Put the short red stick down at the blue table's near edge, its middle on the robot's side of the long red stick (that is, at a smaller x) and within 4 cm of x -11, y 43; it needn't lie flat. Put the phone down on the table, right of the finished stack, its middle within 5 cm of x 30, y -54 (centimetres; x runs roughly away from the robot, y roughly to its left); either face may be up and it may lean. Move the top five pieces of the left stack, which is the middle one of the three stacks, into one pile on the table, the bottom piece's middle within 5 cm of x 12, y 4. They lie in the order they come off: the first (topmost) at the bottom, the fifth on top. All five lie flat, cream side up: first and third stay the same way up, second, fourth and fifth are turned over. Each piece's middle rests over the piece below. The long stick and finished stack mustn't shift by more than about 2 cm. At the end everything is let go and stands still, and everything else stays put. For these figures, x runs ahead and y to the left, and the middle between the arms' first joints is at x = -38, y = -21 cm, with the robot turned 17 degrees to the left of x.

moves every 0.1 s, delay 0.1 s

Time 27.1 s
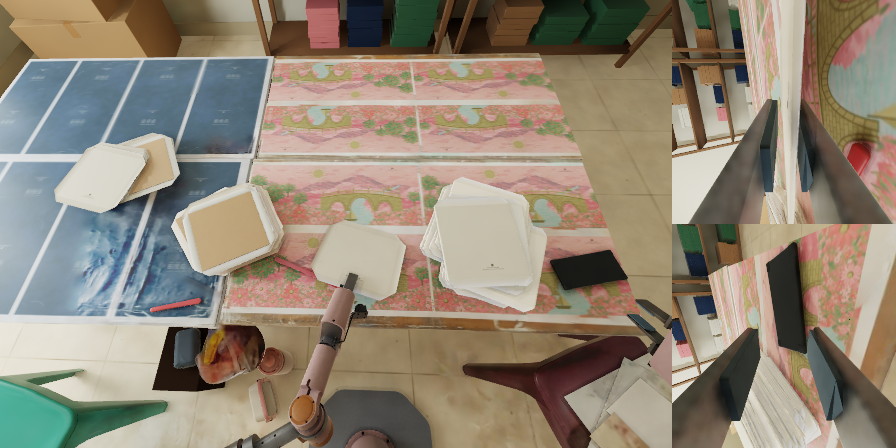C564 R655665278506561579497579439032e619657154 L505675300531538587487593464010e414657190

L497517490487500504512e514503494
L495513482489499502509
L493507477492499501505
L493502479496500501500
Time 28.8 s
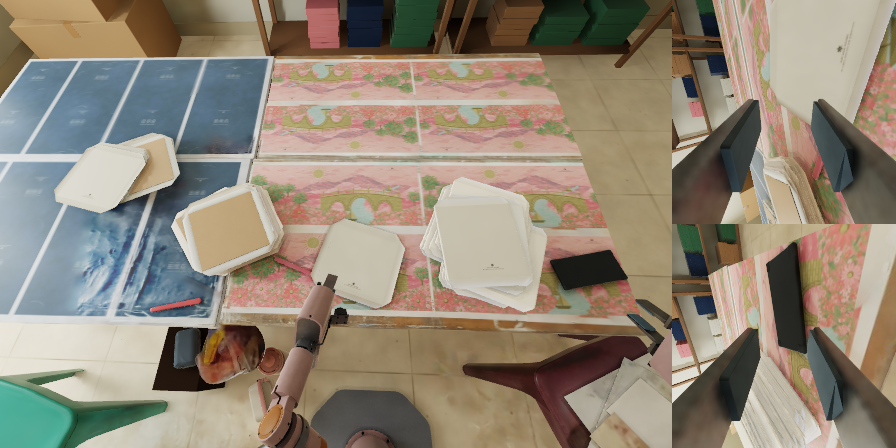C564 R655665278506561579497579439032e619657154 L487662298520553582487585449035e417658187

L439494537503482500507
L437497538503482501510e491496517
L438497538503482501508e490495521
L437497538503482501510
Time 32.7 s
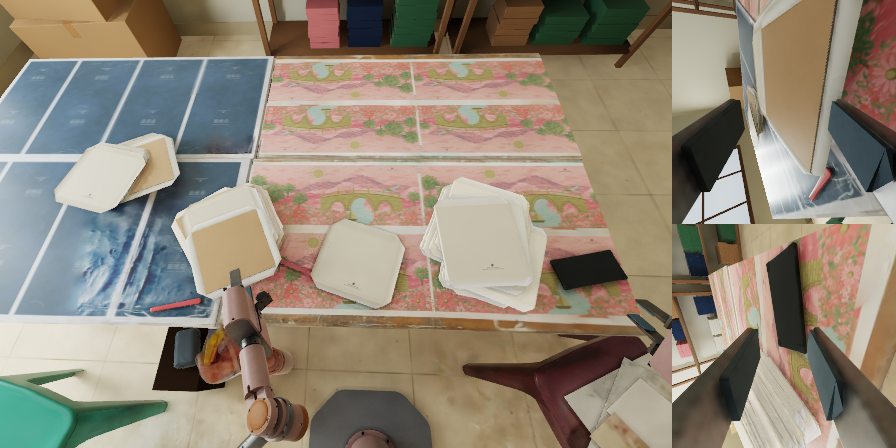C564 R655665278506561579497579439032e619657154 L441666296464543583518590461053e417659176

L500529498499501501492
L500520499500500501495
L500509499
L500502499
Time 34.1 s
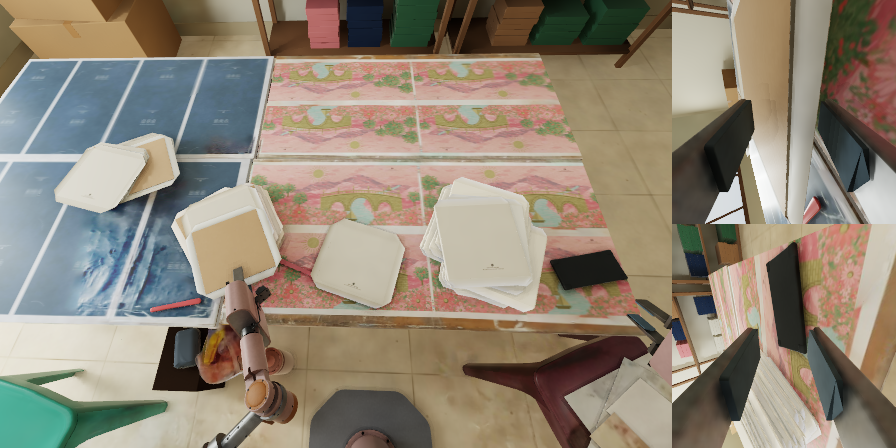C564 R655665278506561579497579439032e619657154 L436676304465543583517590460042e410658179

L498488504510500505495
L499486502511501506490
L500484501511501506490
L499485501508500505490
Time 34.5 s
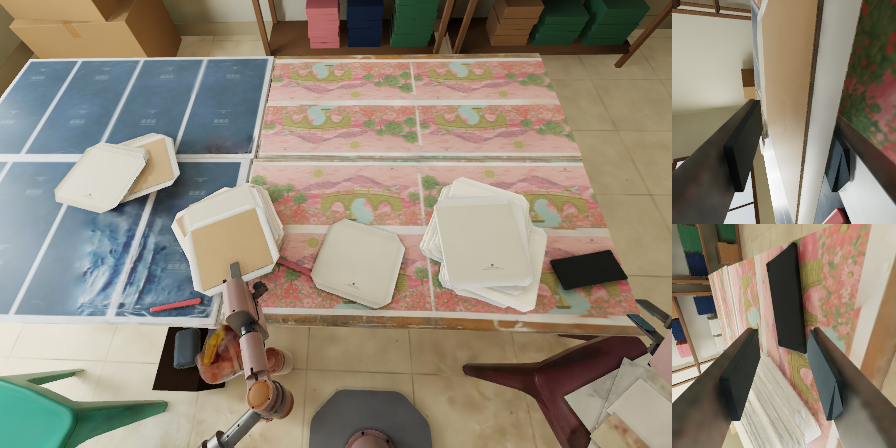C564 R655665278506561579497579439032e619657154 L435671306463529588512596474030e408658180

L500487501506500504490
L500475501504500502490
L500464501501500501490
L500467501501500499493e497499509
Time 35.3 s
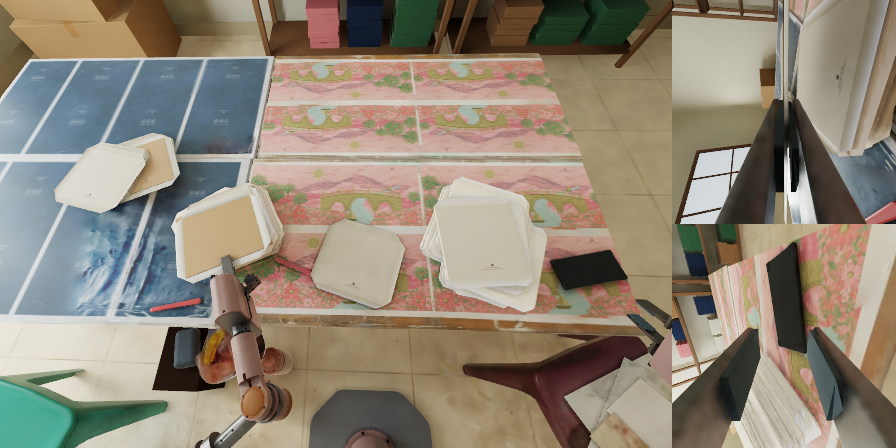C564 R655665278506561579497579439032e619657154 L435654306462521590508598481002e407657182

hold
hold
L500499500500500500505
L505496500502501496500
L510494500503501493500
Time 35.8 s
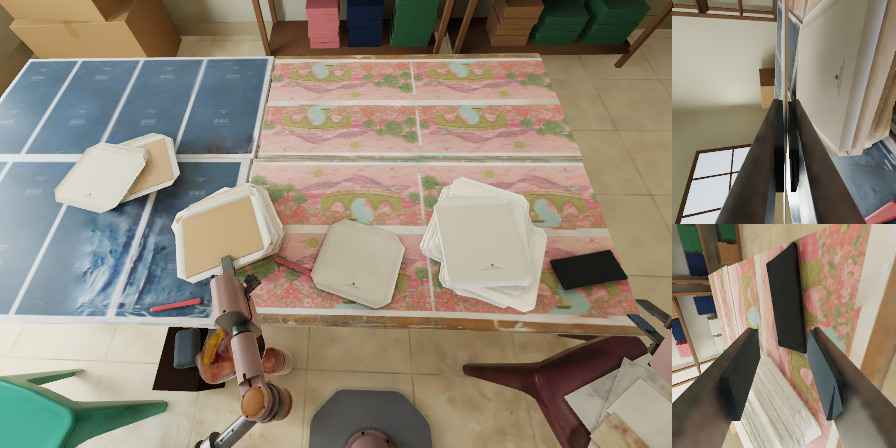C564 R655665278506561579497579439032e619657154 L435654306462521590509598481002e407657182

L521487500506503484500
L530480500509504475500
L541473499512505466500
L550470498514506458500
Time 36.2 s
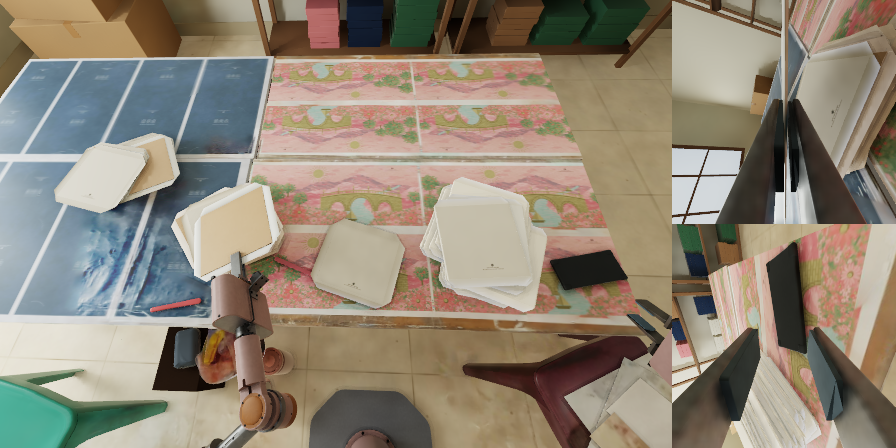C564 R655665278506561579497579439032e619657154 L447646306475521595544589492002e412658180

L552474498511505454500
L550480498508504452500e524502498
L548489498504502451500e521501500
L546496499501502451500
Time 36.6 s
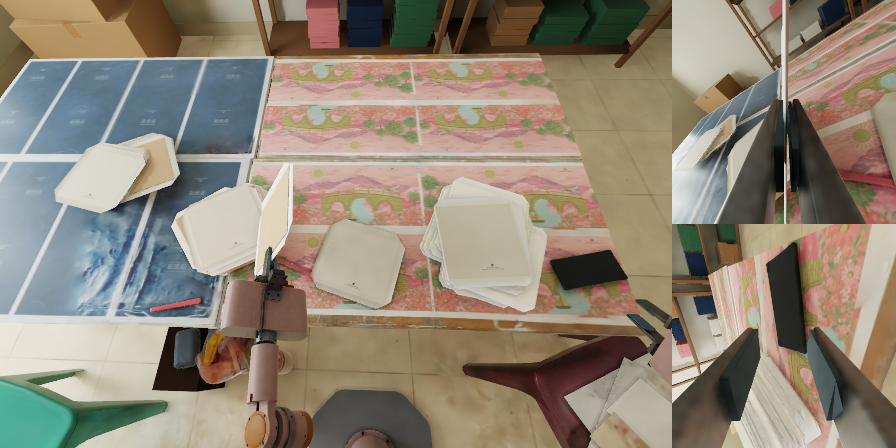C564 R655665278506561579497579439032e619657154 L466638305493521598589546496002e422659177

L543503499498501450500
L542509498495500450500e518500494
L538518498492498451500e513499496
L537523499491498453500
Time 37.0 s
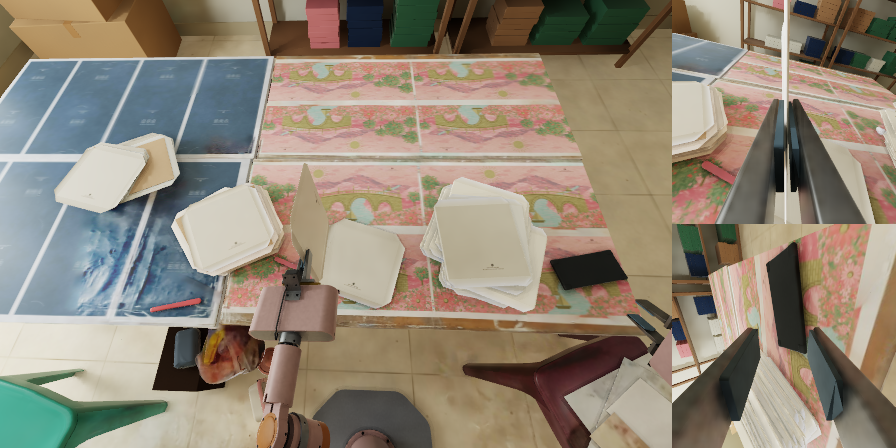C564 R655665278506561579497579439032e619657154 L484640304511525596595470497002e432659173

L534529499488496453500
L531535498486494453500e519497488
L529540498485494456500e510498492
L526542499486495461500
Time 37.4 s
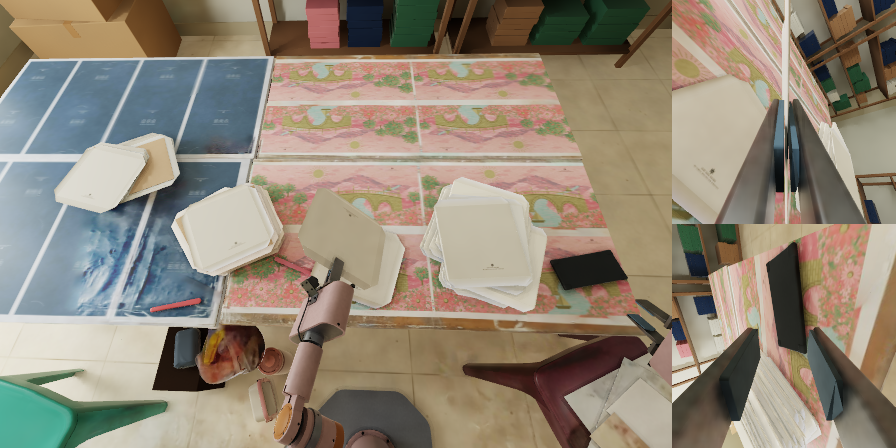C564 R655665278506561579497579439032e619657154 L500655302527532591546413517002e441658166

L517540500489495469500
L510539499491495478500e505498493
L504530499495497490500e492502501
L501521499
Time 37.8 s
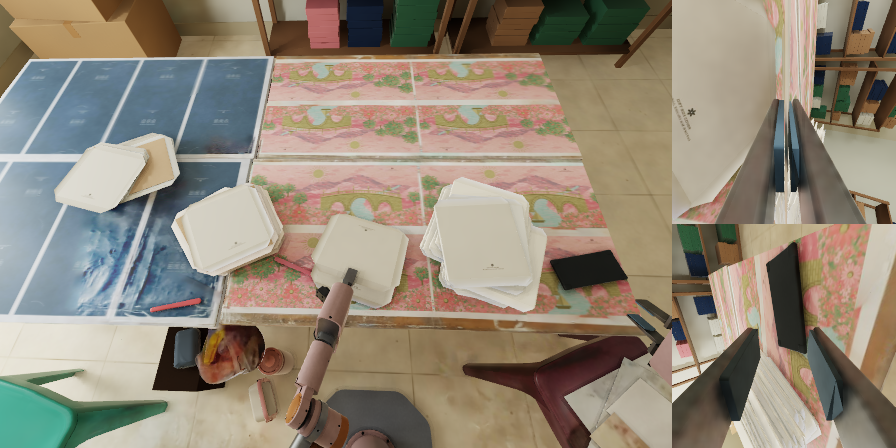C564 R655665278506561579497579439032e619657154 L505669302533534588512406532002e445657163

L499514498496501502514
L498513494492500502508e478505515
L497513492490500503510e473506521
L497516490488501506510
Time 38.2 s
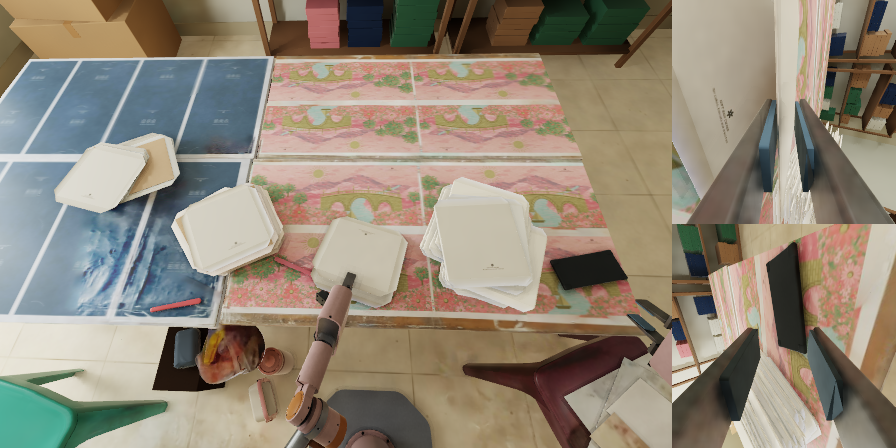C564 R655665278506561579497579439032e619657154 L504676300531542585514409540014e439658166

L495512484490500504509
L493506479493500502506e477502506
L494501480496500501500e471502505
L495498483
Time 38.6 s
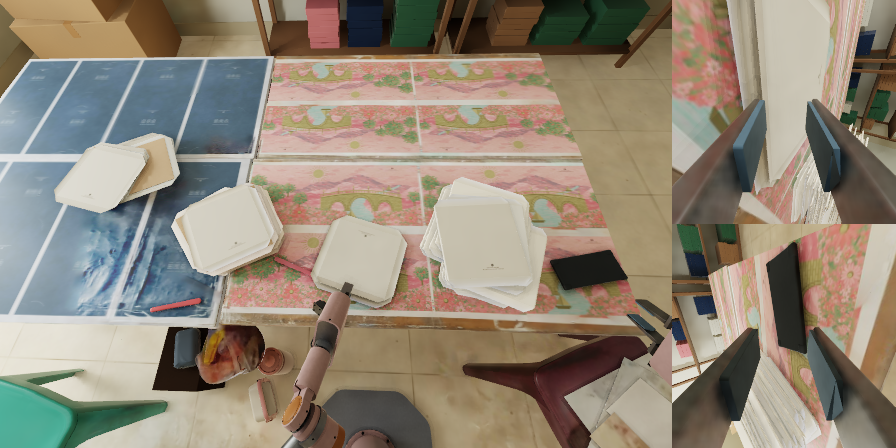C564 R655665278506561579497579439032e619657154 L502680293529554579519416551026e432659170

L497498491
L500499497e494500501
Le496500503
hold
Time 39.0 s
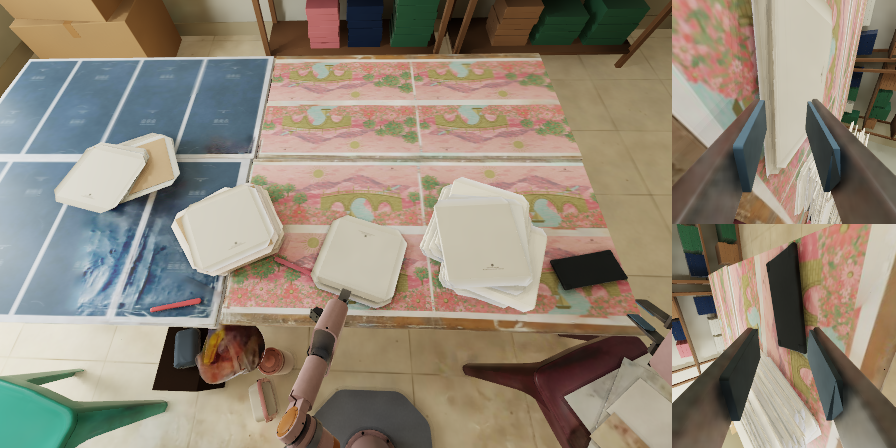C564 R655665278506561579497579439032e619657154 L501679290529555579519416551026e428659170

hold
hold
L498493501
L496485502
L490469508501501502500e486500526
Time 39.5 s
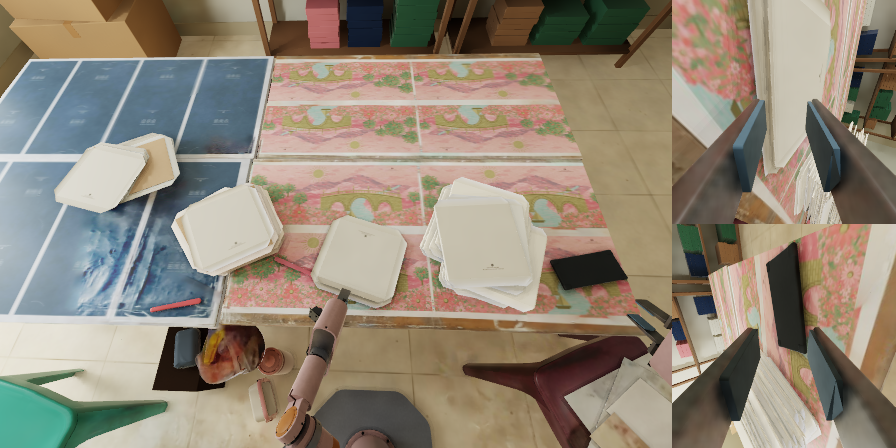C564 R655665278506561579497579439032e619657154 L500677290529555579519416551026e426659173

L484456513501502505500e482499539
L468462524505507521506
L455472534508511534506
L448483540509513541508
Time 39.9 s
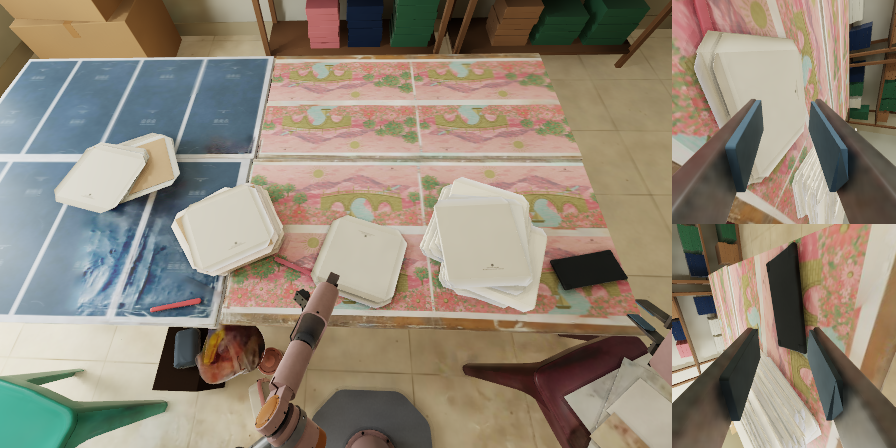C564 R655665278506561579497579439032e619657154 L488662300520557580548423542031e416656191

L446489542509514544507
L445492542509514546508e459477542
L444493541508514546507e462476531
L445495540504515546508
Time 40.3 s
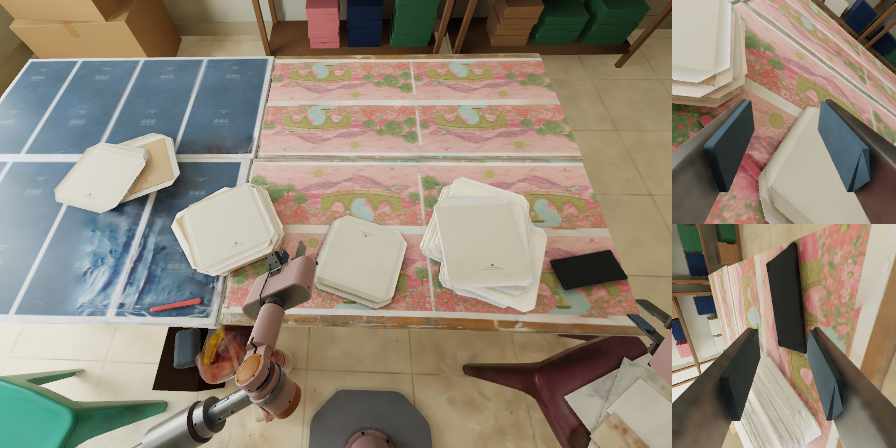C564 R655665278506561579497579439032e619657154 L466659317502552586593469517044e399647212

L445496540500516547507
L445496540496515547508e471468530
L445498539493515548506e481473525
L447499538490513546507
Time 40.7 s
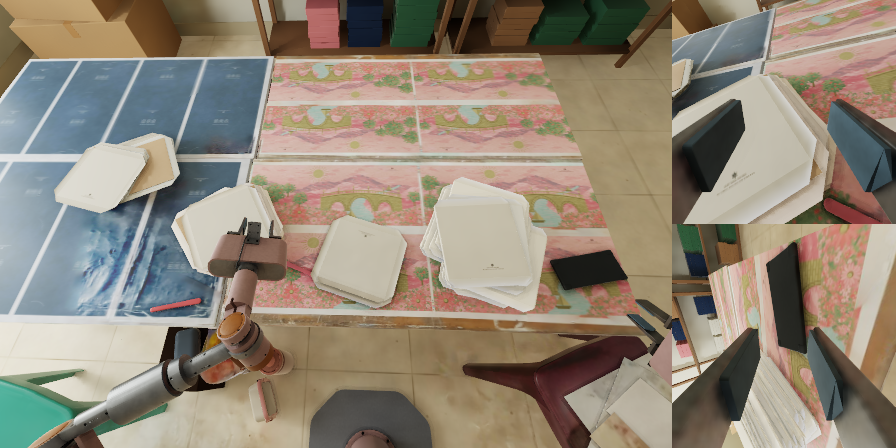C564 R655665278506561579497579439032e619657154 L447658332488549586595532495056e388635225

L448499537488512546506
L449499536488512546507e497475524
L450497536488512546505e503484518
L456506531490508534500
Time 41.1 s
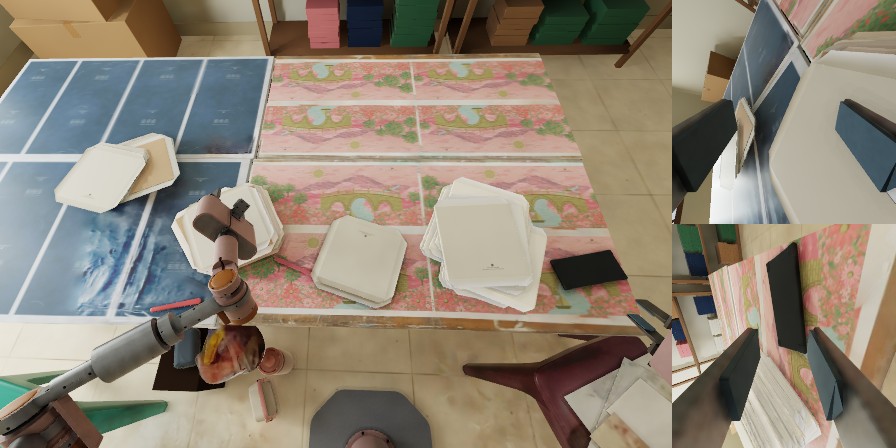C564 R655665278506561579497579439032e619657154 L425658348469547583547583470067e384623235

L462510527493505524500
L474511518497503513500e506506498
L483511512e509517490
L492507505
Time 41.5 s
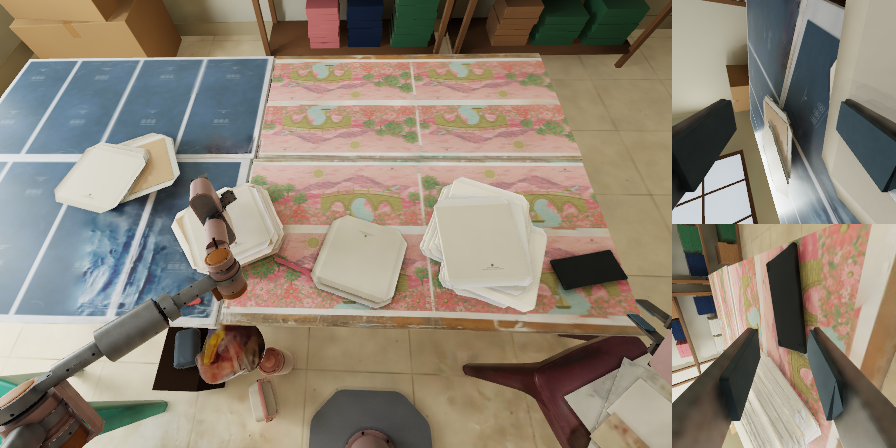C564 R655665278506561579497579439032e619657154 L412661359462543582518591461067e385621238

L498503501
hold
hold
hold
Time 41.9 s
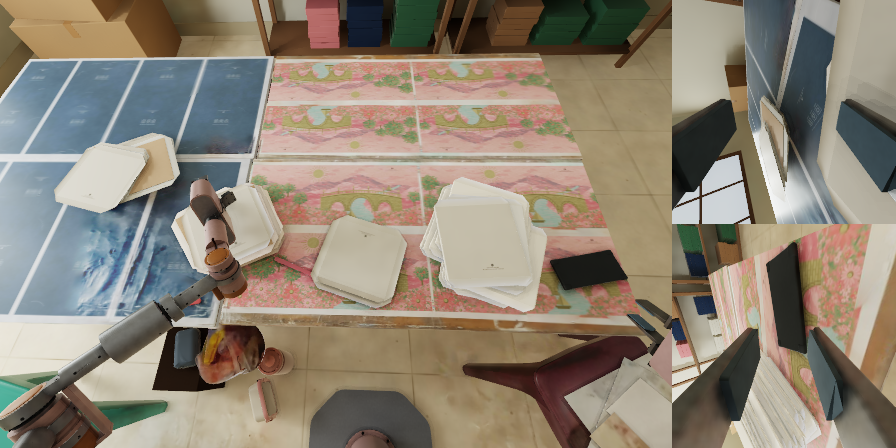C564 R655665278506561579497579439032e619657154 L412663359462543582518590461067e386624237

hold
L500504499
L500508499
L500510500e510515492
L500511500e513517490
L503508494
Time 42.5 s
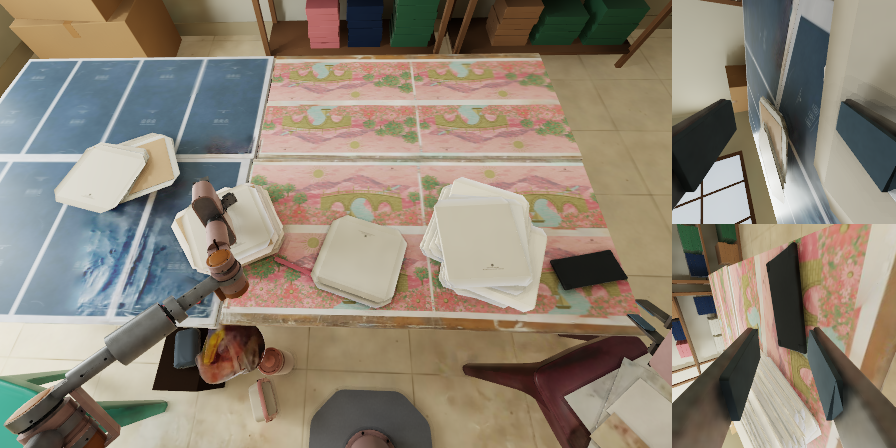C564 R655665278506561579497579439032e619657154 L412666359462542582518591461067e388626235

L506502489
L509501483
L512501478
L511502481e504514486
